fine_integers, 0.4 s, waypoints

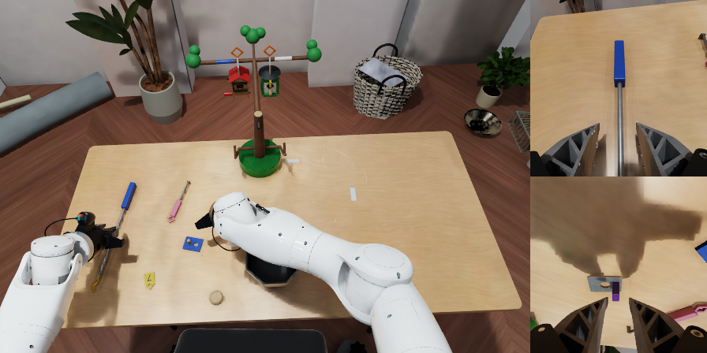R 532 131 36, 50 28 -82, -50 87 0, 19. L 486 410 34, 71 -9 -70, -13 -99 0, 31. Camera 5 -15 974, 57 1 -82, 1 -100 -1
53245,13053,3645,-6525,24571,2008,1887,48623,41035,3422,28502,-1880,11901,3133

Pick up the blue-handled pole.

52824,12772,6014,-6488,24558,2038,2020,49528,40739,1518,28488,-1774,12053,3070
